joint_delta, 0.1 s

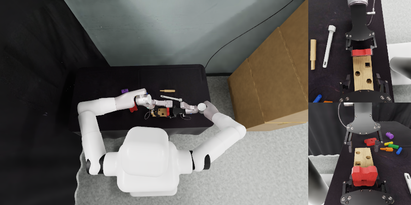R joints 63 57 -111 -73 62 -39 52, 347 -160 63, 2 94 -34, 100 -2 0, 60. L joints -83 22 100 -97 -54 52 -26, 349 -79 111, 0 -40 -92, -100 6 -2, 70. Camera 19 -23 1189, 35 -2 -94, -4 -100 1

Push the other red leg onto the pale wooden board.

R500500500500500500500460 L428518551474567465432501
